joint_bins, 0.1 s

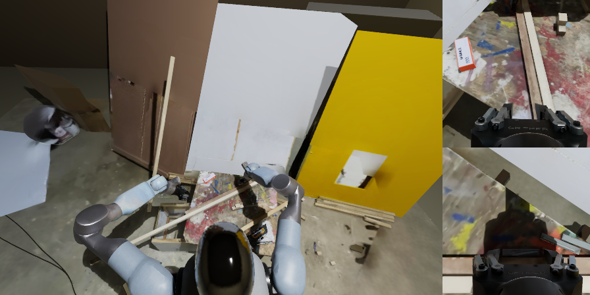R joints 33 70 -111 55 123 -37 -2, 662 -196 12, 23 10 -97, 41 -91 0, 73. L joints -44 -34 98 -91 -58 19 40, 505 197 132, 13 -48 -87, -96 -26 0, 36. Camera -49 10 1250, 66 -3 -75, -5 -100 0

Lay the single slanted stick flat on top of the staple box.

128 128 128 129 129 130 130 80 128 128 128 128 128 128 128 91
